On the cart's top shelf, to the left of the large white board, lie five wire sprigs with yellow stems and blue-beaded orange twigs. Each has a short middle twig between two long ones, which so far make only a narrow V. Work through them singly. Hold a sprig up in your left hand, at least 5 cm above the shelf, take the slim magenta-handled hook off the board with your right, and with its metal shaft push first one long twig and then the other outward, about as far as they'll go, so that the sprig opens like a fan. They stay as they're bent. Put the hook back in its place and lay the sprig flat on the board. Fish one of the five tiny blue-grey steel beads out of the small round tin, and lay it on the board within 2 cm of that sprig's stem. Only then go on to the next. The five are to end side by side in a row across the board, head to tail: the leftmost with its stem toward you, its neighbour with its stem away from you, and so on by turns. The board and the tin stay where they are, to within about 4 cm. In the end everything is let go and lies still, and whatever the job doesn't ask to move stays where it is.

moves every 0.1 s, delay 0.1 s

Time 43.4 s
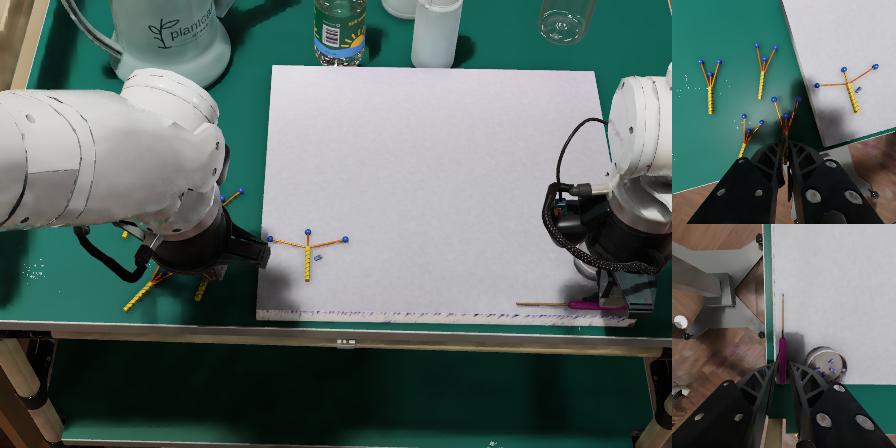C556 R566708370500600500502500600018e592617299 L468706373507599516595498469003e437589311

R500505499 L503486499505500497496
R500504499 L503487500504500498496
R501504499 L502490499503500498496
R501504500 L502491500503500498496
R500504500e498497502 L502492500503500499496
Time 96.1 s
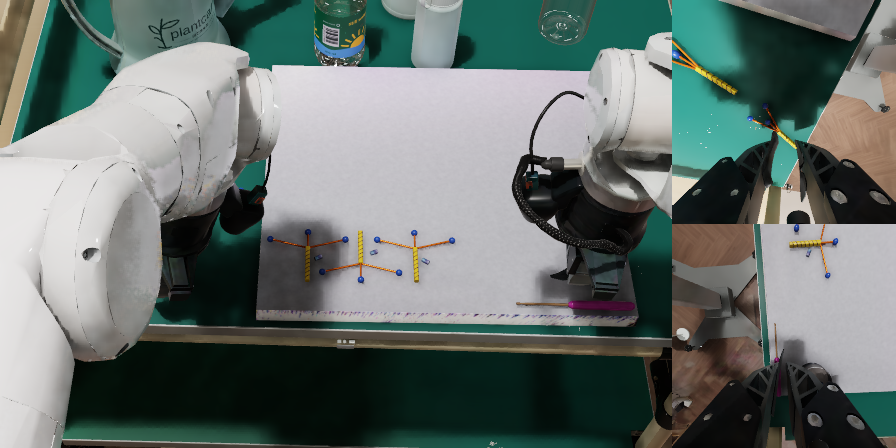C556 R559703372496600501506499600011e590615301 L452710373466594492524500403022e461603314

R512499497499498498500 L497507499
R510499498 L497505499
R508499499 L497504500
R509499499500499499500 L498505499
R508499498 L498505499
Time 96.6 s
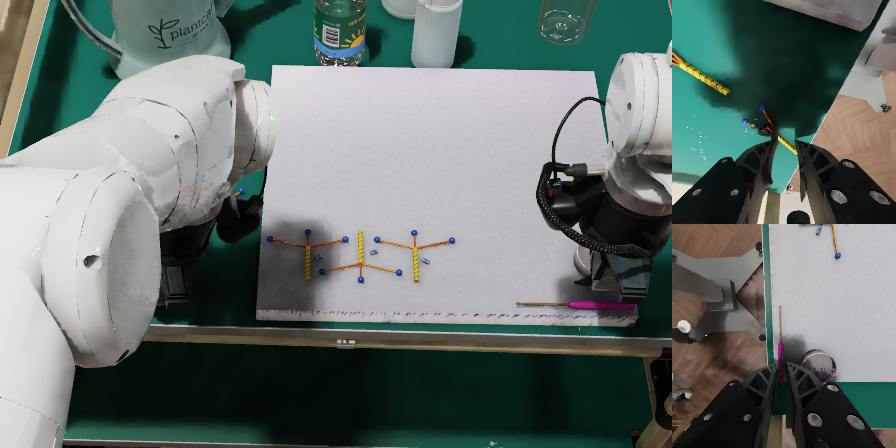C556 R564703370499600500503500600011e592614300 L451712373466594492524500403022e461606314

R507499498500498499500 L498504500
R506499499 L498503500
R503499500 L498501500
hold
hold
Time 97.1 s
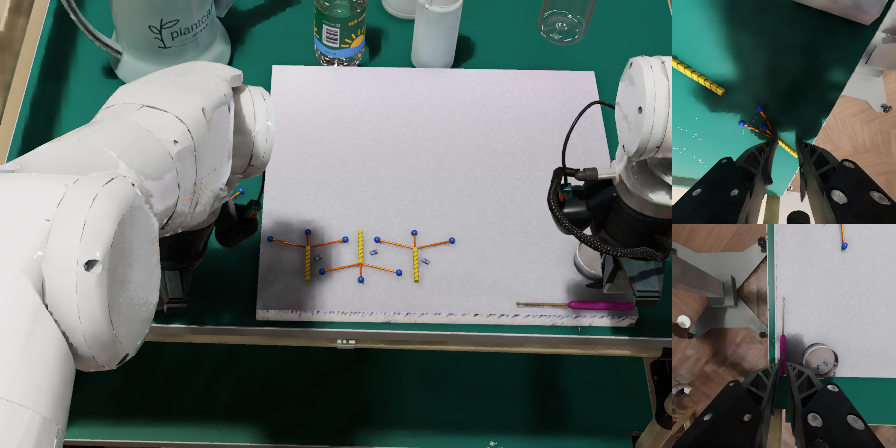C556 R566703370500600500501500600011e593614299 L451714372466594492524500403022e461607315

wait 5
R500503500500500500507 L500500501500500500477
R500506500500501500507 L500500501500500500477
R500509500500501500505 L500500500500500500489
R498510499 L501501499499500500493
R498510499 L501494499499500500494
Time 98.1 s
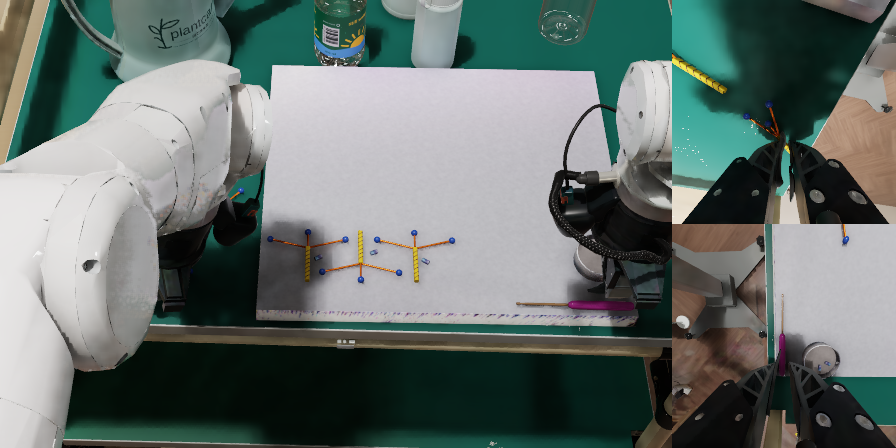C556 R567704370500600500502500600018e593615299 L451714373466594492524500403006e460605314

R498510499 L501488500500500500494
R499509499 L503478502506501497494
R499508499 L504474503511501494494
R499507499 L504476500509500495494
R498506499 L504481499506500496494
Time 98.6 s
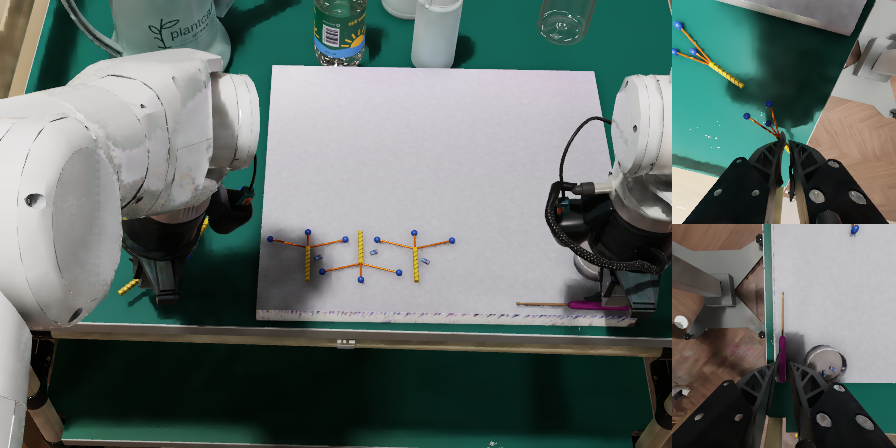C556 R567708370500600500502500600018e592616299 L451706373470596501523508403006e457594314

R498505500 L505485499505500497494
R498504500 L504486501504500497494
R499504499 L504489500503500497494
R499504499 L503490501503500498494
R499503499 L503491500503500498494
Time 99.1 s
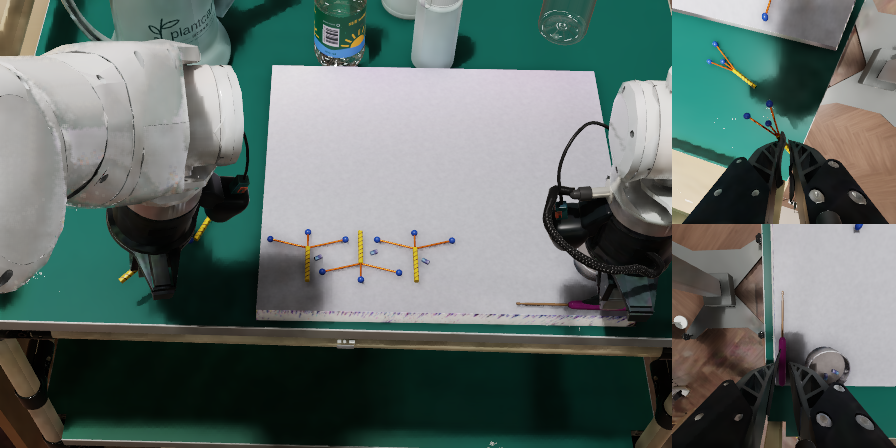C556 R566709370500600500502500600018e592617300 L452700373475596509523515404006e452584311

R499503500 L503491501503500498494e489491496
R499503500 L503491501503500498494e489492496
R498503499 L503493501
R498503499 L502496500
R498502499 L501498501
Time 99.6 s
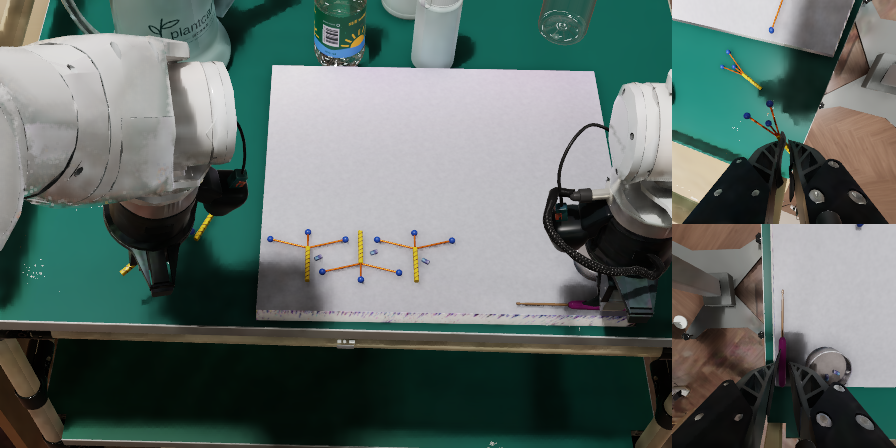C556 R567710370500600500502500600018e592617300 L453697373477597512523518404006e449580310

R498502499
R498502500
R499501500
hold
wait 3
R500500500500501500482 L508499501500501498494
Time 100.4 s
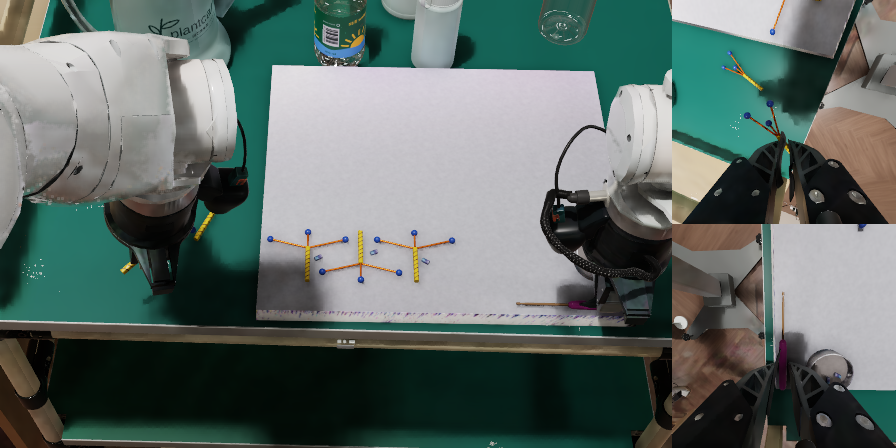C556 R566710370500600500502500600018e591618300 L453697373478597512523518404006e449580310

R500500500500501500482 L516497503499502496494
R500500500500500500492 L526495506499503493494
R500500500500500500493 L532495508499503492494
R500493500500500500493 L535496507498503492494
R500486500 L535496508498504492494
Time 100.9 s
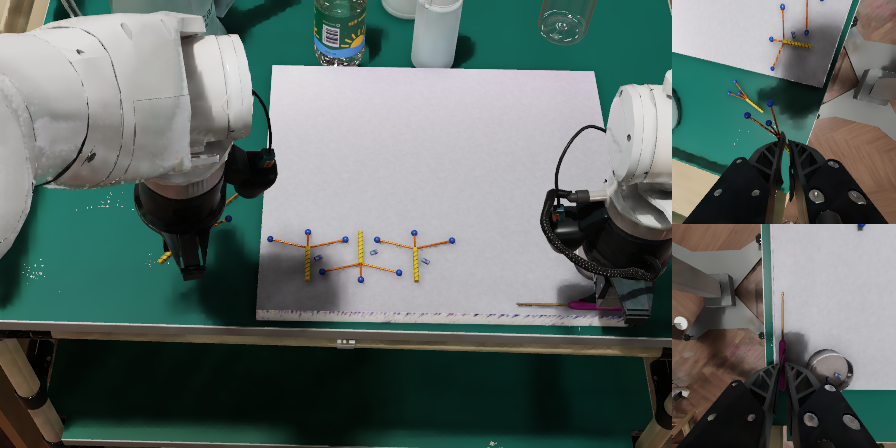C556 R566710369500600499502501600008e593617299 L466694375489599510522512403006e450581310

R496482504505501505493 L535496508499504492494
R492482508510503511493 L535496508499503492494
R486484512511504514493 L535496507499503492494e503511504
R478486515510503514493 L535496507499504492494e503512504
R472487519510502514493 L535496506499503492494
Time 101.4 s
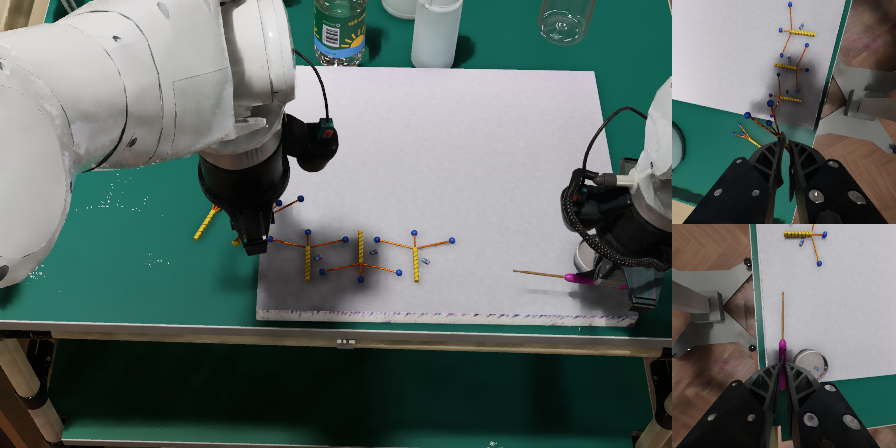C556 R562702374486598513508488599008e599616294 L482691379503600508518508402006e453584312

R472488521510502514493 L534496507499504492494
R482493512506501509493 L522499504499503495494
R482494513505502509493 L521499505499502495494
R475491519508502512493 L528497505499503492494
R482494513506501508493 L522498504500503494494
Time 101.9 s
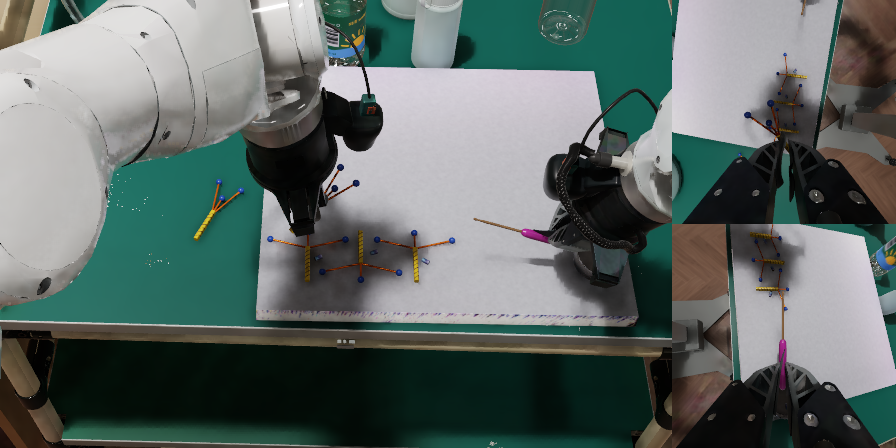C556 R551698383467590529515475596008e600620292 L495689381515599506514504401006e456589313

R484496510505501509493 L519498503500503494494
R481494513507502511493 L522497503499504492494
R486496510505502508493 L518498502499503493494
R488496506506501510493 L513499501499503493494
R487494508508502514493 L514497501499504490494
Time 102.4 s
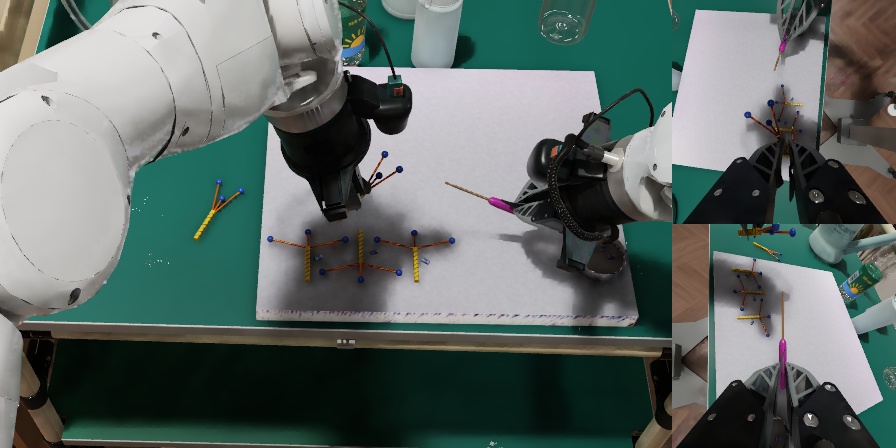C556 R543695389454580540522467592008e600624291 L505687383527596503509501400006e458593314

R494499502504502509493 L508499501500502494494
R490492499504501506493 L509493500500502494494
R483480500506501509493 L516485499499503490494e491503501
R487486498503500506493 L510488502500502493494e492503501
R495496498 L503498501
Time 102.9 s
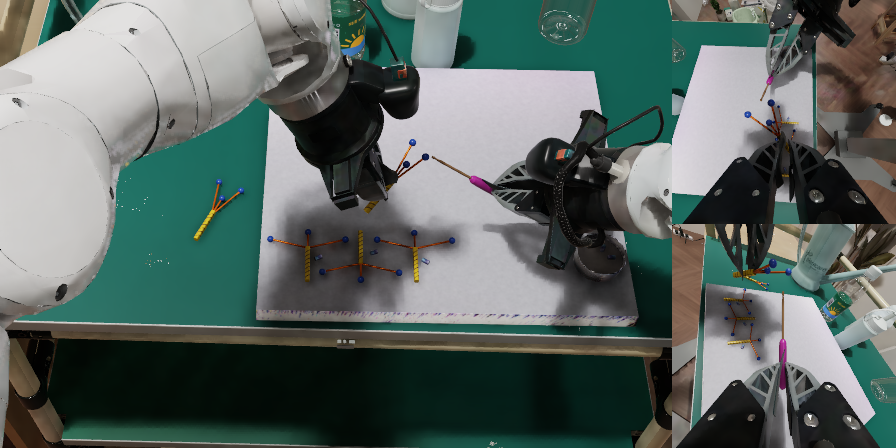C556 R538690391444567549531462587008e603627287 L511682383541591501504499400006e456595314

L501502498
L500502499
hold
hold
L500502499
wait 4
R497497499
R493494498
R487490499
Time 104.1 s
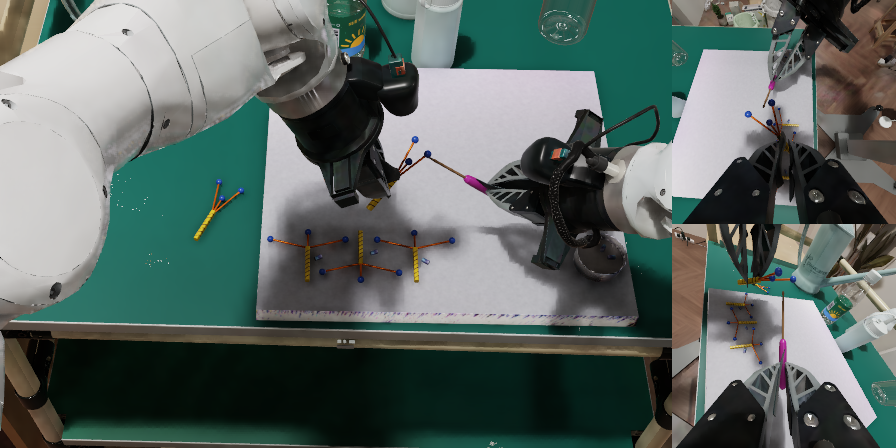C556 R536689390443567548530462587008e603627287 L511682383542591501503499400006e455596314

R484487501
R482492505
R484498509
R488505508
R491509507
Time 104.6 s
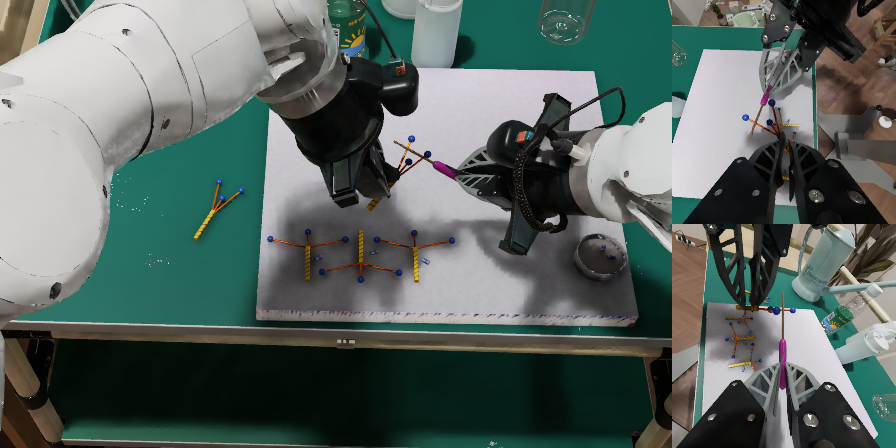C556 R528686392443566548530462587008e600627290 L511682383542591501503499400006e455596314

R492512504
R492513501
R494511498
R495509497
R498506498
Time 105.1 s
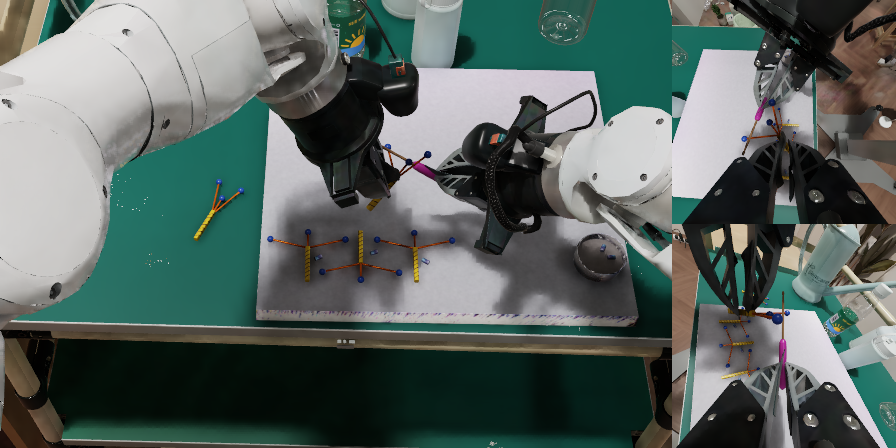C556 R524689394443566549531462587008e597629293 L511682383542591501503499400006e455596314

R499505498
R507497499
R515490500
R520485496
R518484490
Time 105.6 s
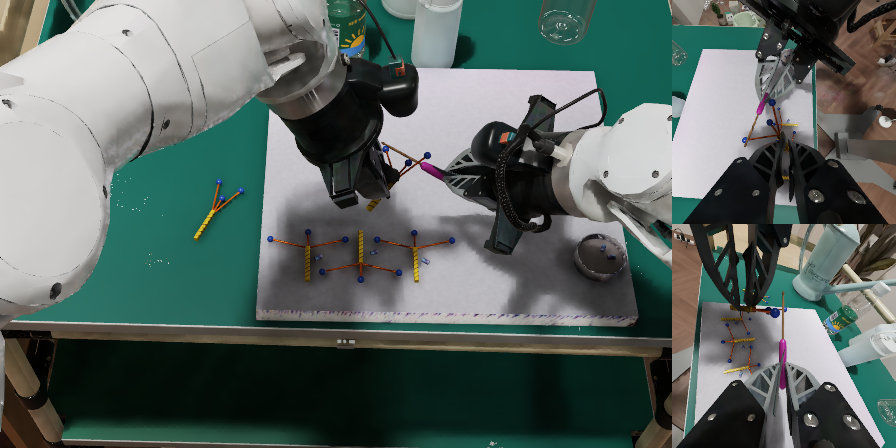C556 R527687393443567548530462587008e598628291 L511682383542591500503499400006e455596314

R511491482
R506495481
R502500486
R501503489
R499504489
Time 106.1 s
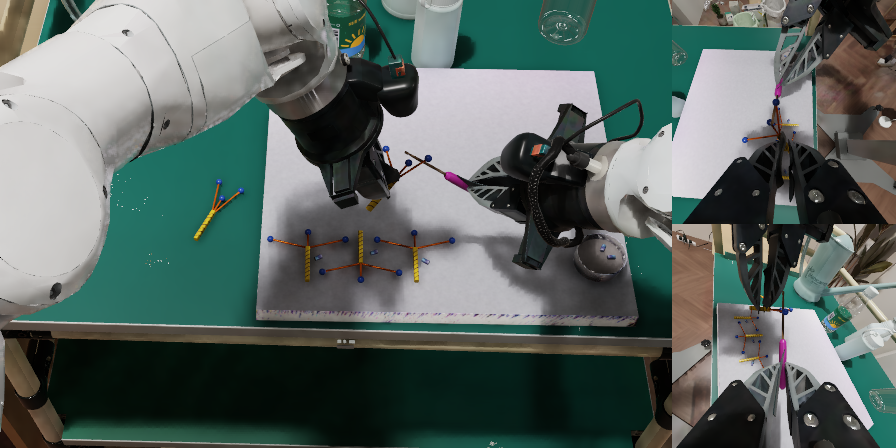C556 R531683386443566549530462587008e605626285 L511682383542591500503499400006e455596314

R499504488e506506491
R500503492e504506493
R499504493
R499504494
R498505493
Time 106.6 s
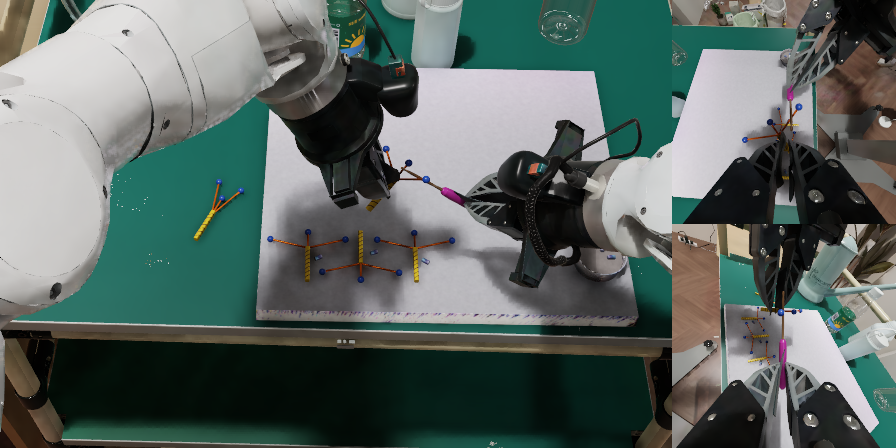C556 R530684382443566549530462587008e607627283 L511682383542591500503499400006e455596314

R498506493
R499505494
R500504497
R501503498
R501503499
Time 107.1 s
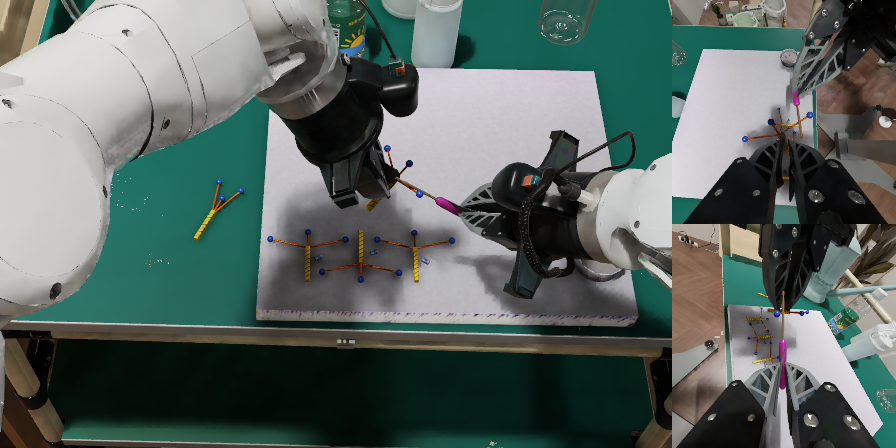C556 R529685381443566549530462587008e607628282 L511682383542591500503499400005e455596314

R501503499
R501503499
R501503499
R501502499
R501502499
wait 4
R505501501
R510503503
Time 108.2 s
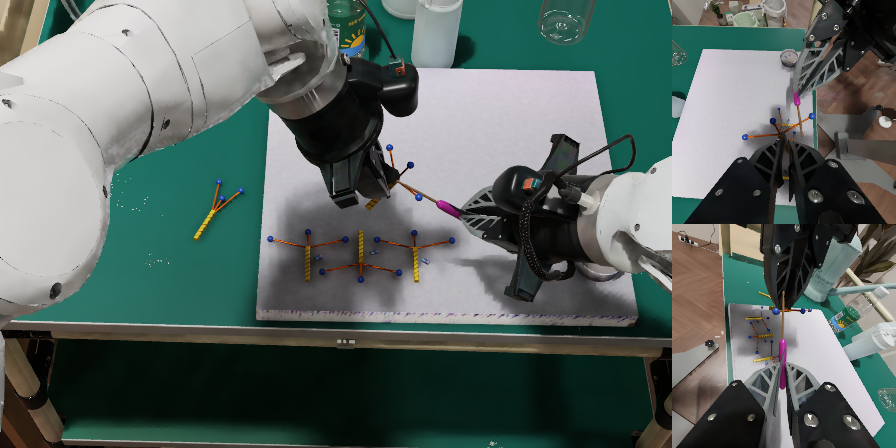C556 R530686380443566549530462587008e608628282 L511682383542591500503499400005e455596314

R518509504
R522514505
R526515500497500494493 L504502500502504501495
R525512495493499488493 L507504500505507502495
R525506495492498486493 L511508499508512503495
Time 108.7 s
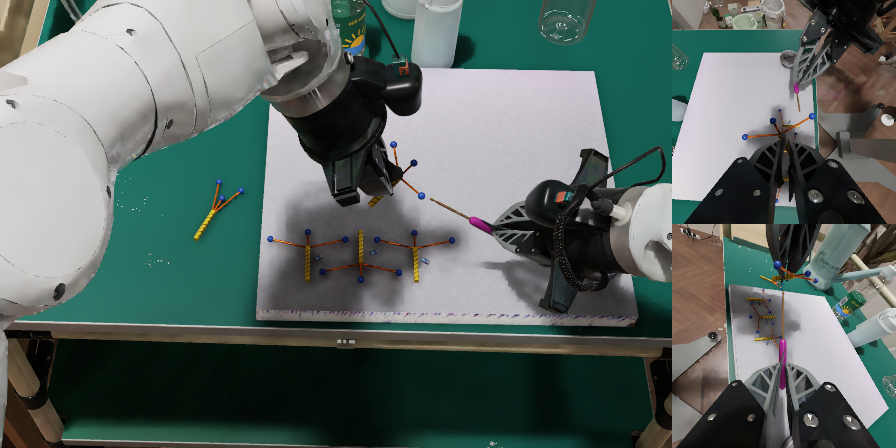C556 R539692379447572545528464589008e608627281 L513682384542591502500502400005e456596314

R525504496493497486493 L513509500509515504495
R526506495493497486493 L515509500509516505495
R526506494492498486493 L515510500510516505495
R526506494492498486493 L514511500510516505495
R525505495492497486493 L514511500509516506495
